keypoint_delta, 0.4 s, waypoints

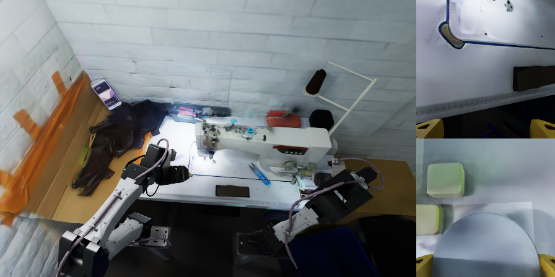R 562 917 406, 3 82 57, 100 2 -8, 66. L -94 815 364, 50 81 32, 86 -52 -4, 59. Camera 962, 2 83 56, 100 -3 0

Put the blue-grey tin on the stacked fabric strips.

R400474446509500499488500502 L499500500506498499498503501
